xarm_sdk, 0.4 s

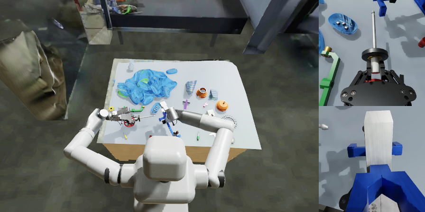R 445 -29 64, 27 10 -96, 44 -90 3, 14. L 456 212 75, 19 -83 -51, -98 -21 -2, 16. Camera -122 19 1243, 51 1 -86, 3 -100 1
right.set_servo_cartesian([444.7, -28.8, 64.5, 178.3, -16.6, 26.4])
right.set_gripper_position(170)
left.set_servo_cartesian([456.4, 211.6, 75.1, -177.4, -59.0, -80.0])
left.set_gripper_position(192)

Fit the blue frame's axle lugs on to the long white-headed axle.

right.set_servo_cartesian([452.8, -26.5, 59.7, 179.2, -16.2, 18.7])
right.set_gripper_position(0)
left.set_servo_cartesian([457.9, 194.8, 50.9, -178.1, -58.9, -79.6])
left.set_gripper_position(0)
